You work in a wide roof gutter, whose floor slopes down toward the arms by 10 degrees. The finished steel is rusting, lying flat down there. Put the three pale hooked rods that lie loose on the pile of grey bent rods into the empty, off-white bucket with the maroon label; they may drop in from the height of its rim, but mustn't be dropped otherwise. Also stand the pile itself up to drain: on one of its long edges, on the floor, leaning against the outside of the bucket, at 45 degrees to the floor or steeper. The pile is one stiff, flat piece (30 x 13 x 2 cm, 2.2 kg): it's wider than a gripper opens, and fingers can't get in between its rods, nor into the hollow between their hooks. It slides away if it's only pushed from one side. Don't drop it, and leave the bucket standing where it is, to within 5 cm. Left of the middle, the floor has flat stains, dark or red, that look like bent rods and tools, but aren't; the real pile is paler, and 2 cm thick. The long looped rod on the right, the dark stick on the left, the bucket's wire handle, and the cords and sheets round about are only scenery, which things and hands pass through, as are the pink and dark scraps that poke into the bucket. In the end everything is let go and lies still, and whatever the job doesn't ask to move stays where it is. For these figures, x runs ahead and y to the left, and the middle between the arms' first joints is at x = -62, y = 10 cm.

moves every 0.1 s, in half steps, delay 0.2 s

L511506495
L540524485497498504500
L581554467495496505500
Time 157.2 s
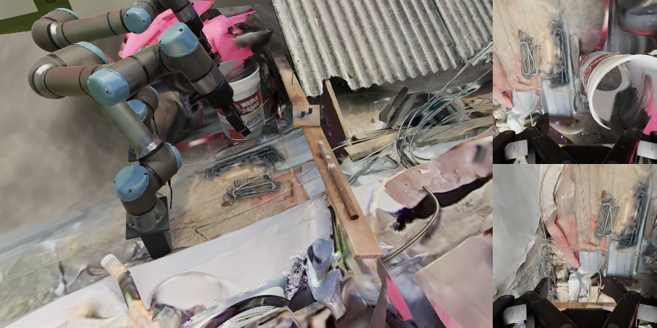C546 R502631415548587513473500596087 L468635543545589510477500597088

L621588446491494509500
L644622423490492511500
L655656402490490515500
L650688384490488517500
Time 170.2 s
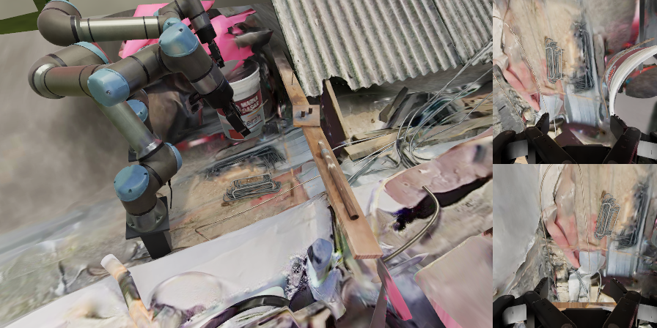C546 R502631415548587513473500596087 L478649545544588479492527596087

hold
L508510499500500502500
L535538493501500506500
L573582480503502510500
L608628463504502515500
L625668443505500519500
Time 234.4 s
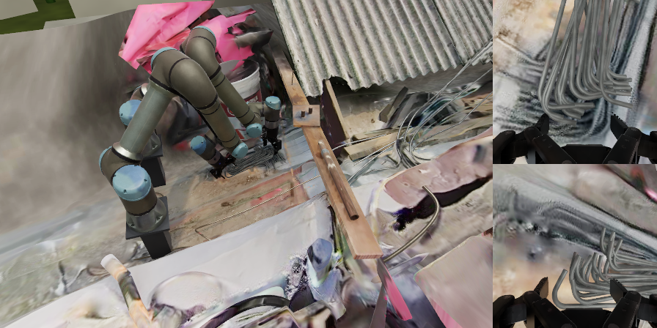C546 R482780505542587526570451552087 L538772539502600496441504580088

hold
R502494500503492490500 L500500500493500509500
R502488500508486483500 L498500500485500518500
R500484498511484479500 L498502500481500524500
R502484498511486481500 L496504499483500522500
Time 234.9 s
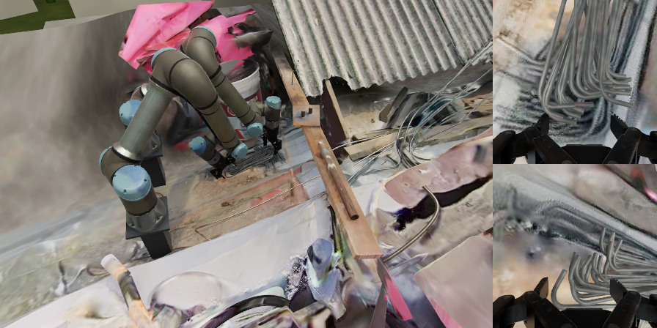C546 R483780506544585528567448554087 L538772539499600494441505580088

R504490501508492489500 L496504499490500513500
R506496501503496494500 L494504497495500505500
R506498503 L494502497
R506498503 L495502495
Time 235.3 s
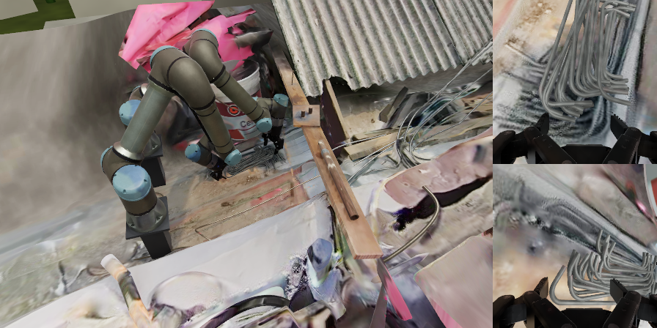C546 R483778505549579536557439555087 L538773539488598485440505580088

R506498503 L495502495
R507496505 L497500495
R509494505 L497500494
R511494508502500498500 L497500494
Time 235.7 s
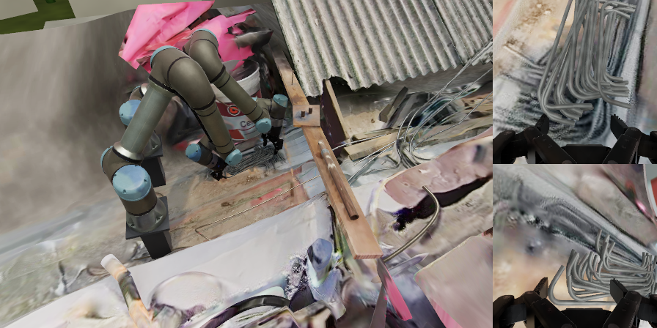C546 R483778505549579536557439555087 L537773539488598484440505580088

R509494507 L499498496
R511492508 L497500494500500502500
R513492508503500496500 L497500494
R513490510 L495500493
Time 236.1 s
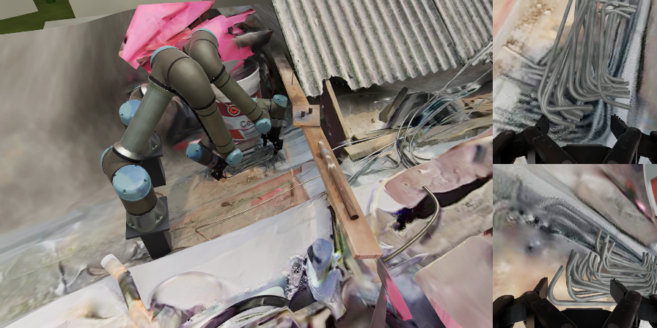C546 R484778506549579536557440555088 L537773539488598485440505580088

R515490510503500494500 L495500493
R515488510503502494500 L495500491
R516488512505500495500 L493502491
R500500500500500500500 L500500500500500500500
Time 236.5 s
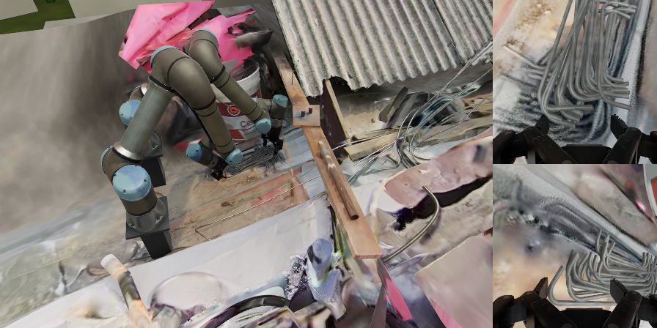C546 R484778506549579536557439555088 L537773539488598485440505580088

R500500500 L500500500
R493504495
R497502495
R495504495
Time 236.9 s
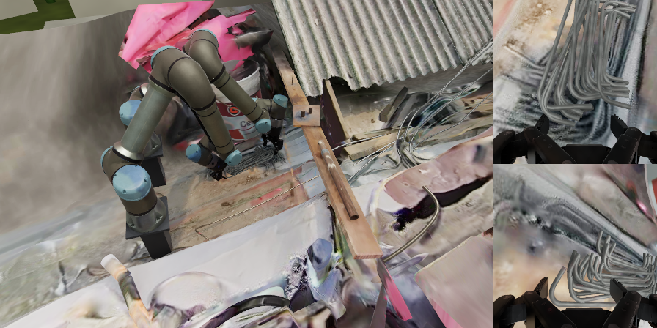C546 R483778505549579536557439555087 L537773538488598485440505580088

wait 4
R500498500 L500500498498500502500
R502496500502500502500 L500498498497498504500
R504496501 L501498496
R508496501
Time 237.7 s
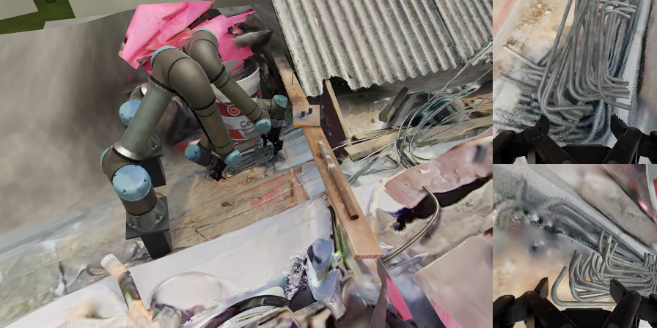C546 R483779505549579536557439555087 L537773538488598485440505580088

R508496503
R506496503 L500502498
R505496505 L499502496
R505496505 L499502496
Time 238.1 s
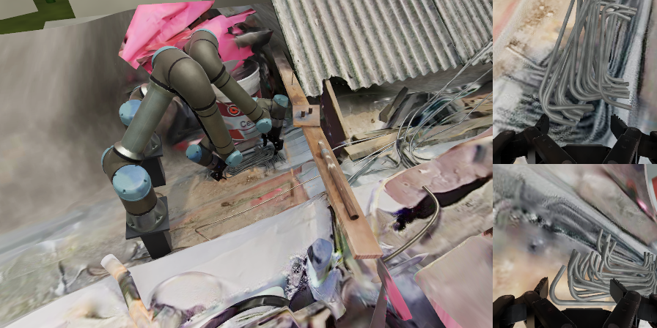C546 R483778505548580536558440555087 L537773538487598484439505579088

R506496503 L498502498
R507496505 L496502497
R509494505 L496502497
R509494507 L497502495
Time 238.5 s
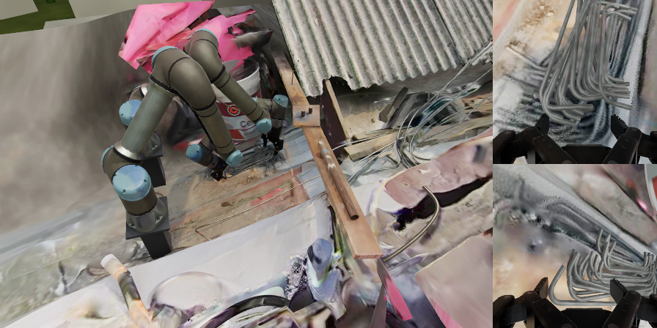C546 R483778505548580536558440555087 L537773538487598484439505579088

R511492508 L495502495
R511492508503500496500 L495502495
R513492508 L495502495
R513492510505500495500 L495502495
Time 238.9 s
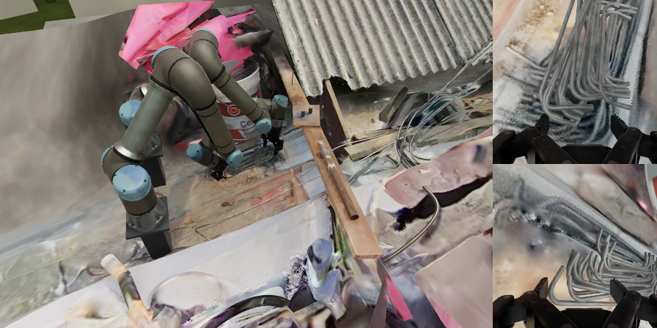C546 R484778505548580536558441556088 L537773538487598484439505579088

R513490510 L493504495
R515490510 L493504495
R515492508 L493504495
R513492508 L493504495
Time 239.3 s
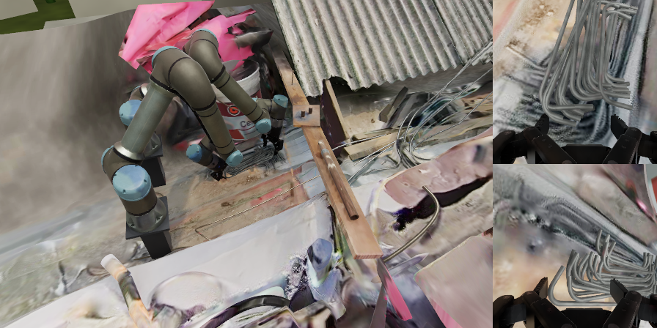C546 R483778505548580537558440555088 L537773538488598484439505579088

R513490508 L493504495
R515490508 L493504495
R515492508 L493504495
R513492508 L493504495
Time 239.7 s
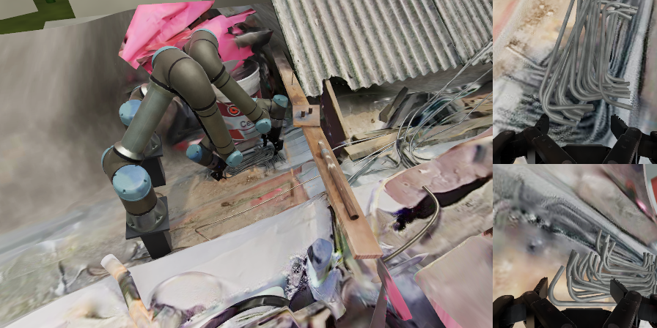C546 R483778505548580537558440555088 L537773538488598484439505579088

R513492508 L493504495
R513490508 L493504495
R515490508 L493504495
R513492508 L493504495
R513492508 L493504495
R513492508 L493504495
R513490508 L495502495
R513490508 L495502495
R511488508 L493500495
R511488508 L493498495
R511486508 L493498493
R511486510 L495496495
R500500500500500500500 L500500500500500500500
R500500500 L500500500
R504510501 L504512501
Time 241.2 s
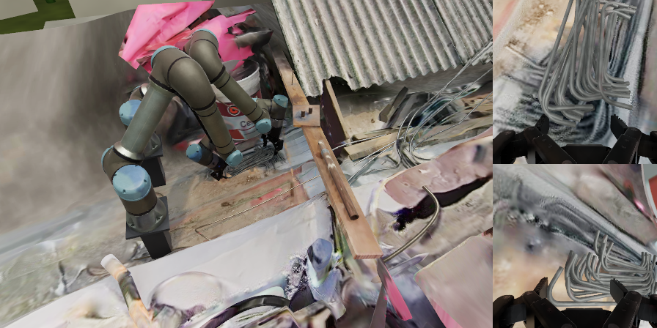C546 R484778505548579537558439555088 L537773538488598484439505579088

R504506503 L504510503
R504506503 L504508501
L500506502
R504498503 L504508503
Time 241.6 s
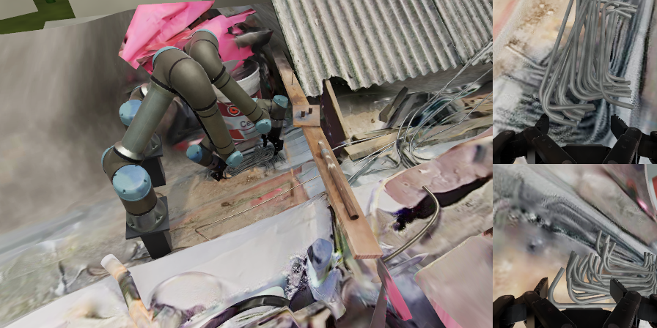C546 R484779505548580537558440555087 L537774538488598484439505579088

R504498503 L498508502
R504498503 L502506502
R504498503 L499508504
R504498503 L502508502
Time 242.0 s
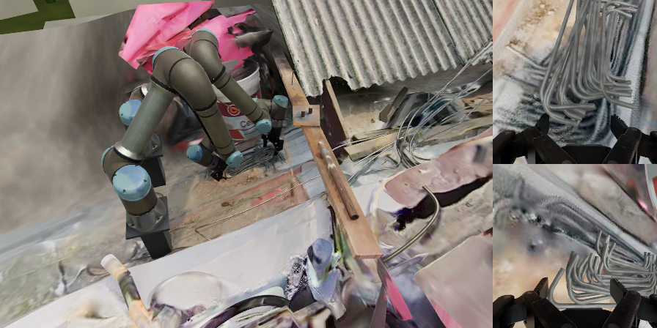C546 R484779505548580537558440555087 L537774537488598484439505579088

R504498503 L499508504
R504498503 L504508503
R504498503 L499508504
R504498503 L501508504
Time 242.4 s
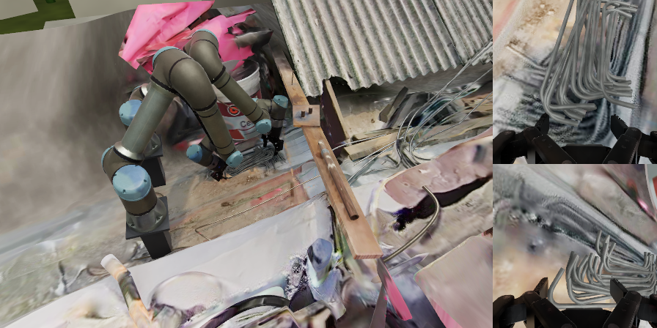C546 R484779505548580537558440555087 L537774537488598484439505579088

R504498503 L499508504
R504498503 L501508504
R504498503 L499508504
R504498503 L503508505
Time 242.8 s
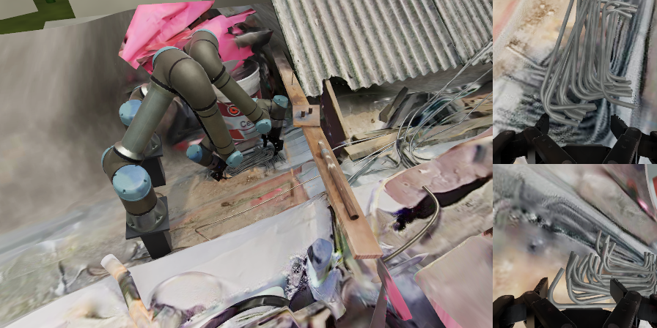C546 R484779505548580537558440555087 L537773537488598484439505579088

R504498503 L499508504
R504498503 L503508505
R504498503 L497508504
R504498503 L501508504
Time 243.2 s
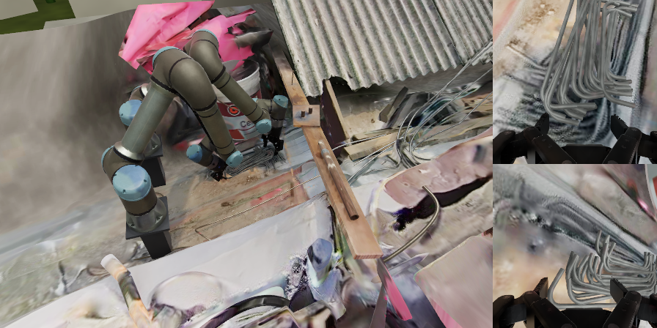C546 R483779505548580537558440555087 L537774537488598484439505579088

R504498503 L499508504
R504498503 L503508505
R504498503 L501508504
R504498503 L503508505
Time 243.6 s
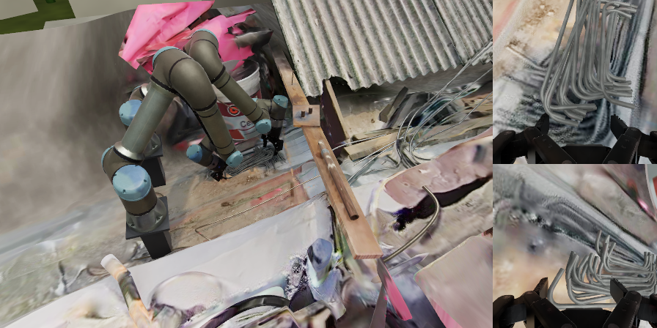C546 R483779505548580536558440555088 L537774537488598484439505579088

R504498503 L499508504
R504498503 L503508505
R504498503 L499508504
R504498503 L503508505
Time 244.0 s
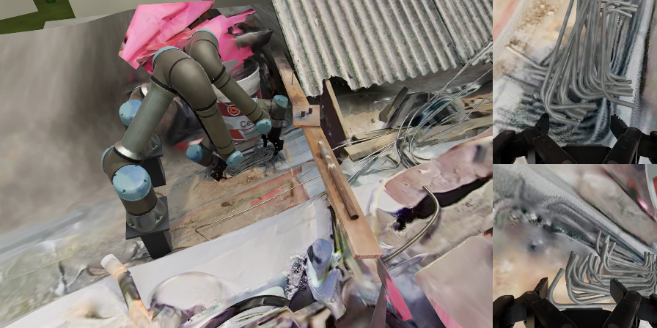C546 R483779505548580536558440555088 L537774537488598484439505579088

R504498503 L499508504
R504498503 L501506504
R504498503 L499508504
R504498503 L503508505
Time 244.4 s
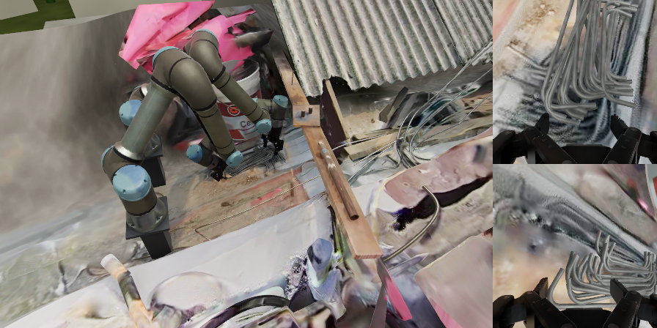C546 R483779505548580536558440555088 L537773537487598484439505579088

R504498503 L499508504
R504498503 L503508505
R504498503 L497508504
R504498503 L503508505
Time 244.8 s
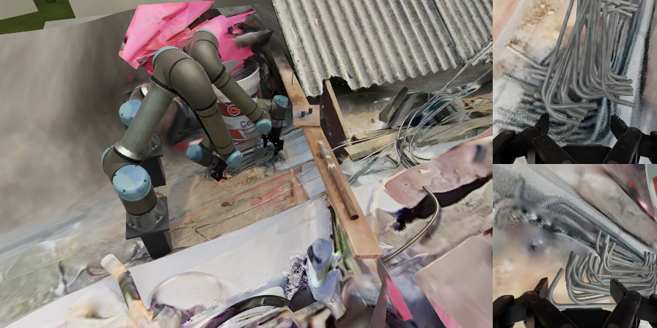C546 R483779505548580536558440555088 L537774537488598484439505579088

R504498503 L501508504
R504498503 L503508505
R504498503 L499508504
R504498503 L503508505
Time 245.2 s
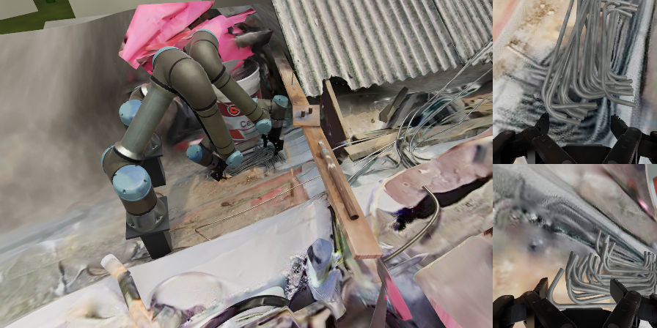C546 R483779505548580536558440555088 L537774537488598484439505579088

R504498503 L501508504
R504498503 L503508505
R504498503 L497508504
R506498503 L501508504
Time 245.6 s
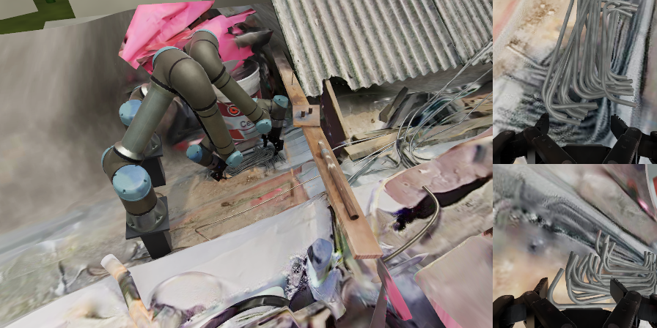C546 R483779505548580536558440555088 L537774537488598484439505579088

R504498503 L497508504
R504498503 L503508505
R504498503 L499508504
R506498503 L503510505
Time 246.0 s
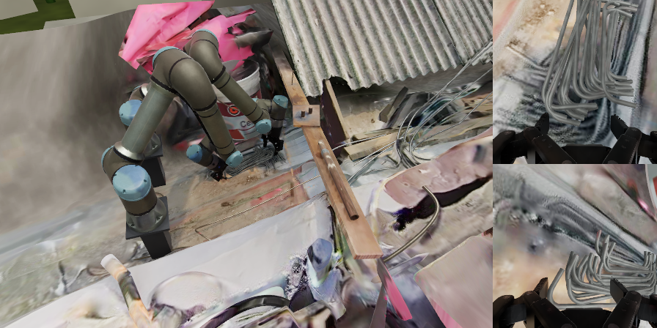C546 R483779505548580536558440555088 L537773537488598484439505579088

R506498503 L497508504
R504498503 L503508505
R504498503 L499508504
R506498503 L501508504
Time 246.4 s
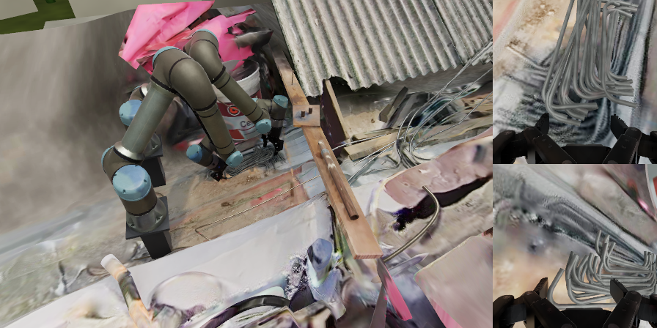C546 R483779505548580536558440555088 L537774537488598484439505579088

R506498503 L497508504
R506498503 L503508505
R504498503 L501508504
R504498503 L503508505
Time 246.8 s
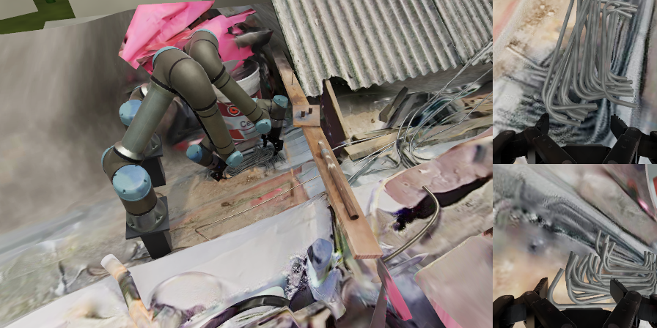C546 R483779505548580536558440555088 L537774537488598484439505579088

R506498503 L497508504
R506498503 L503508505
R506498503 L499508504
R506498503 L501508504
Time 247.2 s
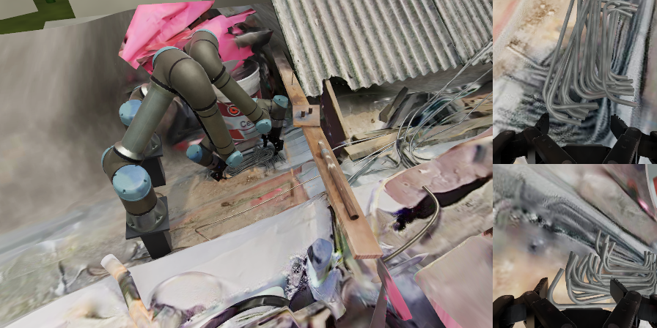C546 R483779505548580536558440555088 L537774537487598484439505579088

R506498503 L497508504
R506498503 L501508504
R506498503 L501508506
R506498503 L503508505
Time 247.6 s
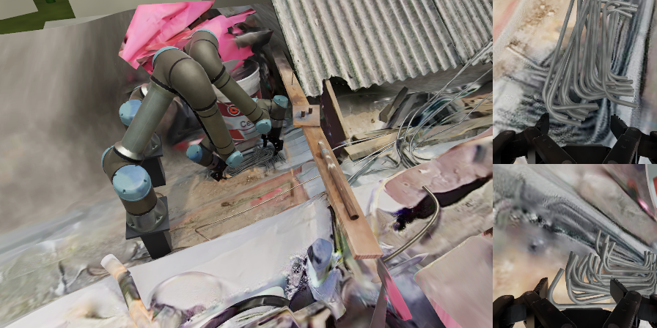C546 R483779505548580536558440555088 L537774537488598484439505579088

R506498503 L501508504
R506498503 L499508504
R506498503 L503508505
R506498503 L499508504
R506498503 L503508505
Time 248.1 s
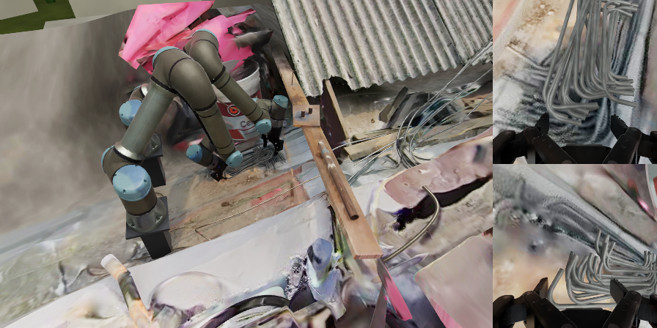C546 R483779505548580536558440555088 L537774537488598484439505579088

R506498503 L501508504
R506498503 L503508505
R506498503 L499508504
R506498503 L501508504
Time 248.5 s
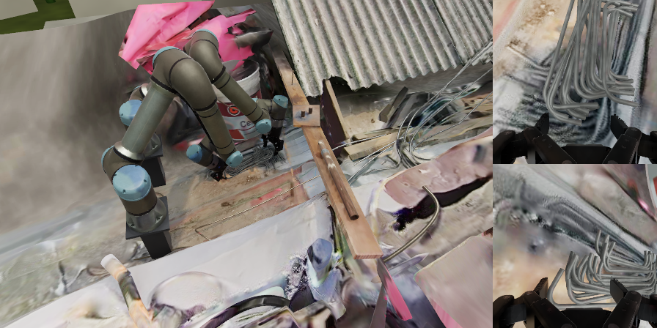C546 R483779505548580536558440555088 L537774537488598484439505579088

R506498503 L501508506
R506498503 L501508504
R506498503 L501508506
R506498503 L503508505
R506498503 L499508504
R506498503 L503508505
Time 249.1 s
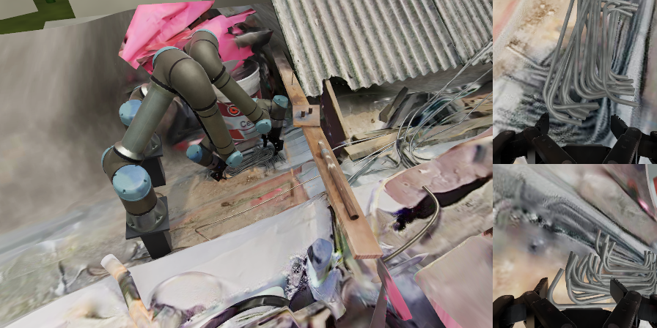C546 R483779505548580536558440555088 L537774537488598484439505579088

R506498503 L499508504
R506498503 L501508504
R506498503 L501508506
R506498503 L503508505
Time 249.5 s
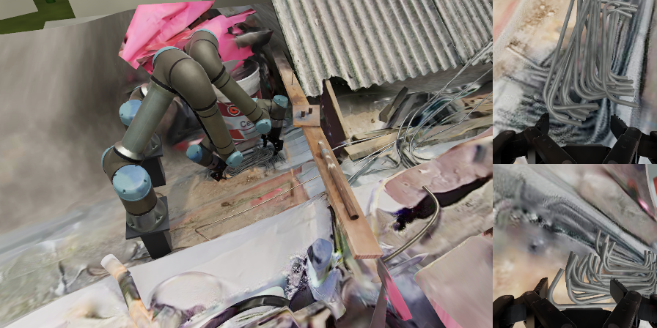C546 R483779505548580536558440555088 L537773537488598484439505579088

R506498503 L499508504
R506498503 L503510505
R506498503 L499506504
R506498503 L503510505
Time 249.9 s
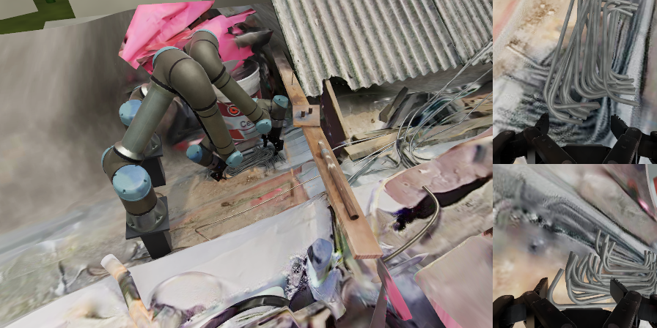C546 R483779505548580536558440555088 L537773537488598484439505579087

R506498503 L501508504
R506498503 L501508504
R506498503 L503508505
R506496503 L499508504
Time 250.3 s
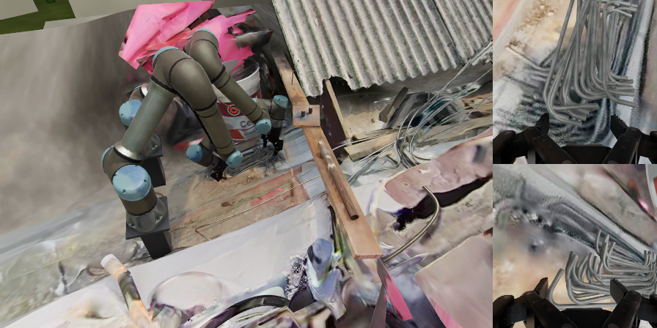C546 R483779505548580536558440555088 L537774537488598484439505579088

R506496503 L503508505
R506498503 L497508504
R506498503 L503508505
R506496503 L501508504
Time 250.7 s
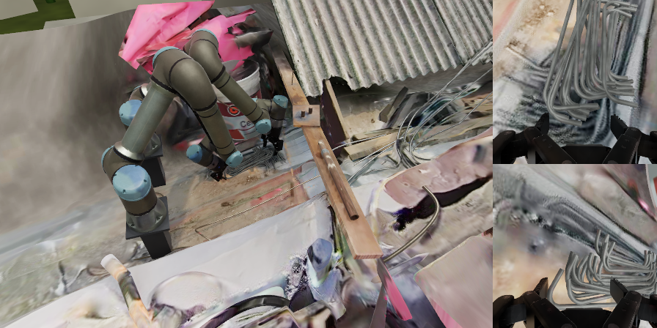C546 R483779505548580536558440555088 L537773537488598484439505579088

R506496503 L503508505
R506496503 L501508504
R506496503 L503508505
R506496503 L501508504
R506496503 L503508505
R506496503 L499508504
R506496503 L503508505
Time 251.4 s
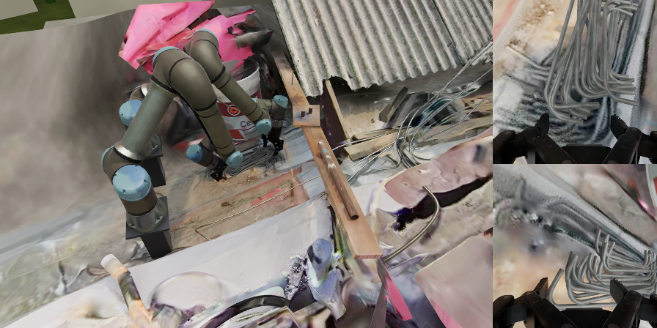C546 R483779505548580536558440555088 L537774537488598484439505579088

R506496503 L499508504
R504494501498496500500 L503496505500508500500
R500500500500500500500 L500500500500500500500
L500500500
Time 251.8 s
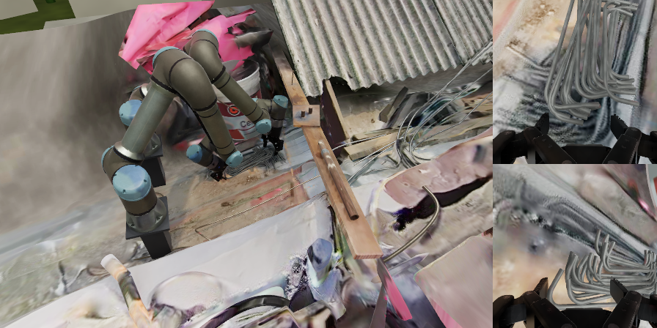C546 R483779505548580536558440555088 L537773537487598484439505579088

L496502499
hold
hold
hold
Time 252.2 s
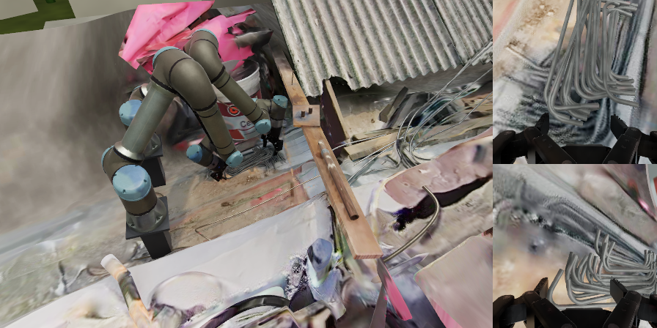C546 R483779505548580536558440555087 L537774537488598484439505579088

R496498497 L502494502
R493494495 L505492505
R493494493494492503500 L503480505498512502500
R495492493489484507500 L501470504498522500500
R499494494487480506500 L500468502496526499500
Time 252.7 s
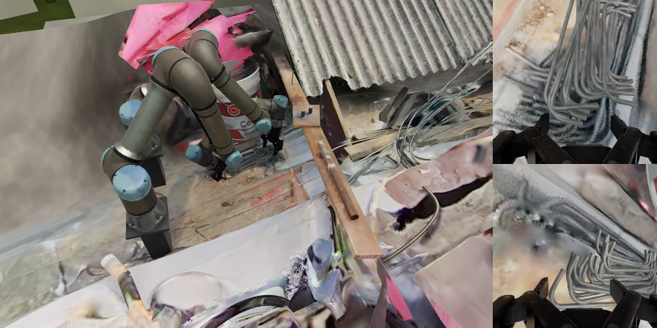C546 R482779504547580536558441556087 L537773538487598484440505580088

R499496494485478508500 L495476503496530497500
R501502496482474510500 L490484503496536499500
R502502498487482508500 L481488503496540499500
R500502498495492503500 L477492503496540499500
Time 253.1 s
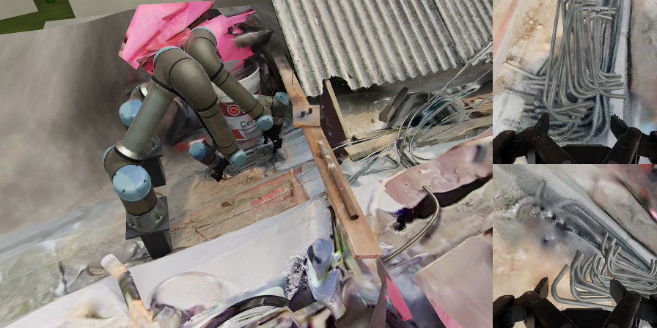C546 R482778503539585534552449568087 L536769538484598484454507589088

L477492503494540499500
L477492503494542499500
L477494503494542499500
L475496505494540499500
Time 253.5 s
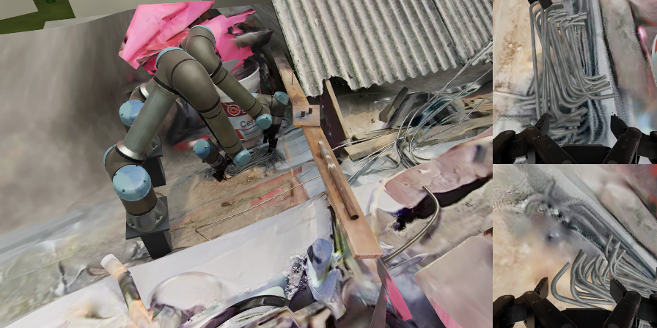C546 R482779503535587533550452573087 L532768538481597486479510597088

L485498504498526500500
L485498504498524500500
L486500502498524500500
L484498502496526499500
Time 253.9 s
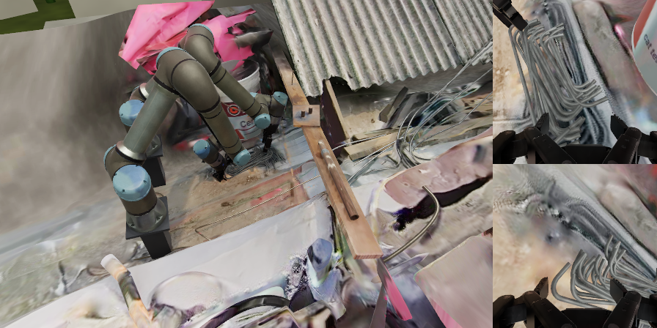C546 R482779503535587533550452573087 L528767539478597487500513599088

L486500502496524499500
L487500504496522499500
L487500504498522500500
L490498503498518500500
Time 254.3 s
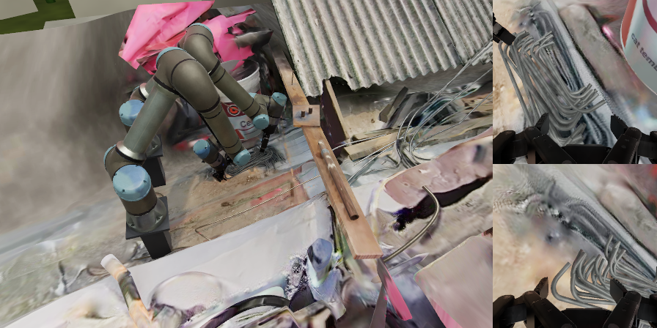C546 R482778503535587533550452573087 L525768539476596489516515598088

L490498503498518500500
L490500503498516500500
L492500503498514500500
L494500501498512500500
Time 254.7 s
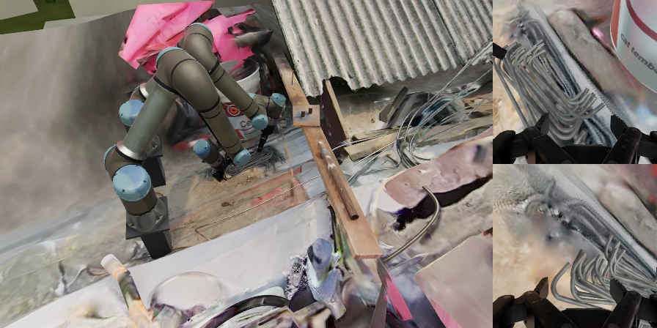C546 R482778503535587533550452573087 L523768539475596490527517595088

L494498501498512500500
L494498503500512500500
L495498503500510500500
L496500501500508500500
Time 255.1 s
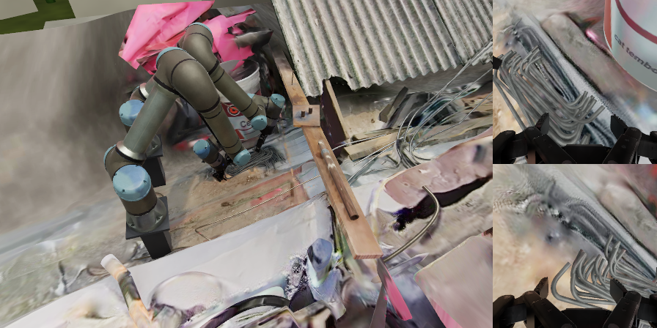C546 R482778503535587533550452573087 L522769539474596491535518592088

L496500501498508500500
L496498501498508500500
L498498502498508498500
L496498501500508500500
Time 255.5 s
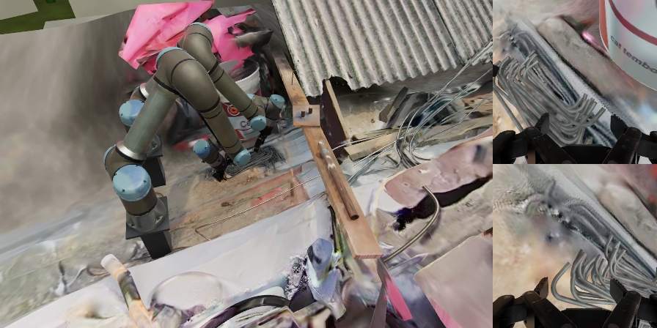C546 R482778503535587533550452573087 L521769539473596492540519590088

L495498503500508500500
L495498503500508500500
L498498502498508498500
L498498502498508498500
